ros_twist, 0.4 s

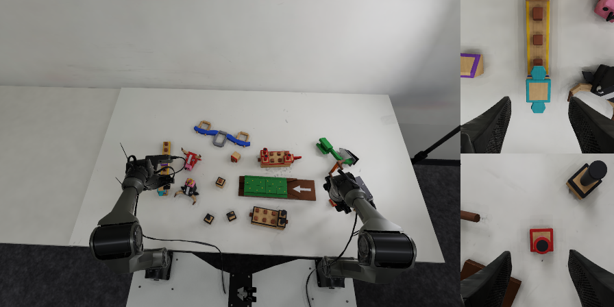R 250 -350 62, 12 -25 -96, -92 -39 -1, 60. L 266 332 84, 13 1 -99, 9 -100 0, 60. Camera -81 34 996, 48 3 -88, 4 -100 -1

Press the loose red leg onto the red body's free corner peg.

right_twist: {linear: {x: 0.004, y: -0.019, z: -0.054}, angular: {x: 0.00, y: 0.00, z: 0.00}}
right_gripper: {position: 0.060}
left_twist: {linear: {x: 0.000, y: 0.000, z: 0.000}, angular: {x: -0.01, y: 0.00, z: 0.00}}
left_gripper: {position: 0.059}
